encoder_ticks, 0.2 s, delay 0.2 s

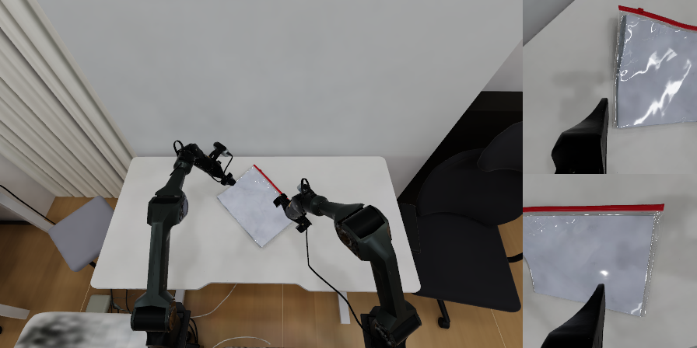R joints 33 126 -76 4 26 75, 382 -56 120, 24 16 -96, -68 -68 -29, 100. L joints 0 154 -135 -28 64 53, 553 203 124, 14 -44 -89, -70 -68 23, 100. Camera -83 10 1103, 55 4 -83, 3 -100 -3
2421,3478,1187,2091,2345,2906,100,2049,3805,517,1724,2779,2654,100

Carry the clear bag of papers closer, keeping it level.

2432,3509,1169,2096,2329,2930,100,2043,3838,490,1709,2771,2664,100
